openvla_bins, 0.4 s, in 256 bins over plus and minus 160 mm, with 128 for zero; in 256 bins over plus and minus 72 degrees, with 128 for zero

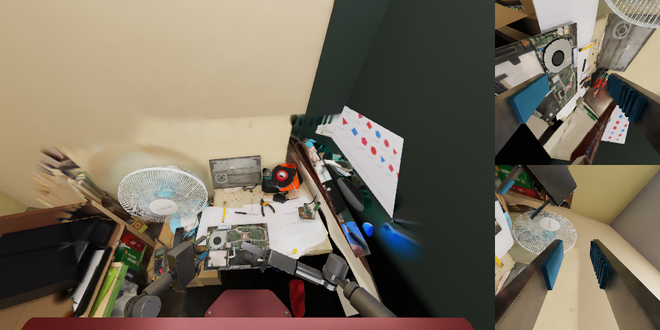R -7 291 606, -93 -34 15, 1 -44 -90, 33. L -194 364 751, 44 -16 88, -6 -99 -15, 71. Base. Camera 906, 0 -71 -70

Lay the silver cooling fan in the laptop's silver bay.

done
